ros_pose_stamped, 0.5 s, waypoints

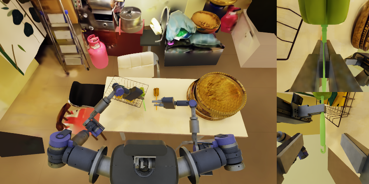R 479 -101 186, 15 93 -33, -1 -33 -94, 56. L 539 -1 155, 6 -68 -73, 14 -72 68, 2. Camera -126 22 1391, 51 1 -86, 1 -100 0
right_pose: {position: {x: 0.4786, y: -0.1009, z: 0.1865}, orientation: {x: -0.813, y: 0.046, z: -0.060, w: 0.578}}
right_gripper: {position: 0.0558}
left_pose: {position: {x: 0.5390, y: -0.0008, z: 0.1554}, orientation: {x: 0.928, y: 0.079, z: 0.003, w: 0.364}}
left_gripper: {position: 0.0016}

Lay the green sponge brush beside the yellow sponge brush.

right_pose: {position: {x: 0.4784, y: -0.0981, z: 0.1855}, orientation: {x: -0.814, y: 0.045, z: -0.058, w: 0.576}}
right_gripper: {position: 0.0527}
left_pose: {position: {x: 0.5461, y: -0.0059, z: 0.1580}, orientation: {x: 0.926, y: 0.059, z: 0.004, w: 0.373}}
left_gripper: {position: 0.0000}
